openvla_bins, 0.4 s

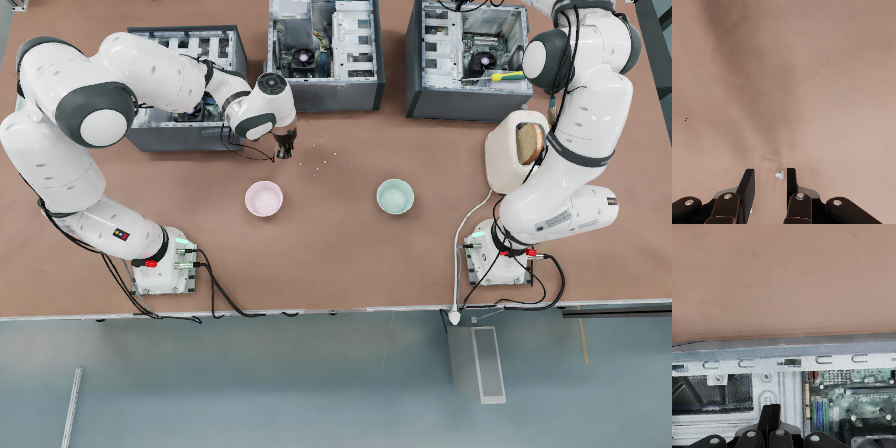R 401 -712 1185, 1 19 98, 100 7 -3, 3. L -156 -245 1210, -1 26 97, 23 -94 26, 27. Camera 1144, 1 -26 -97

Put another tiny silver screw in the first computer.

129 130 136 128 128 128 1 129 130 135 128 128 128 76
